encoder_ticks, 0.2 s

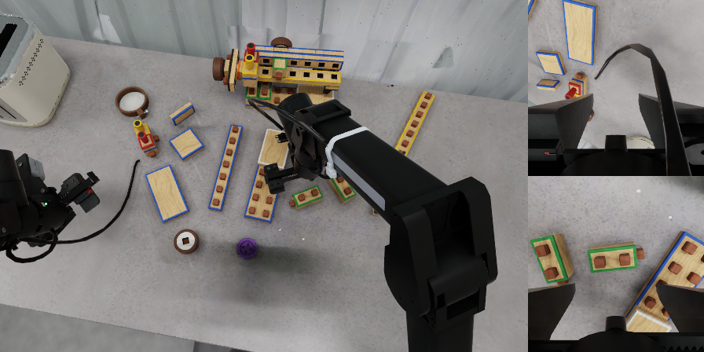R joints 27 132 100 -55 5 7, 399 -69 79, 3 -4 -100, -32 94 -5, 91. L joints 22 74 46 -37 10 -22, 281 333 179, 41 -1 -91, -60 75 -28, 50. Camera 134 1 757, 37 3 -93, 8 -100 0
2352,3554,3183,1419,2099,2129,91,2295,2889,2572,1627,2166,1802,50

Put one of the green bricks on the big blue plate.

2343,3529,3086,1482,2070,2037,92,2295,2889,2572,1627,2166,1802,51
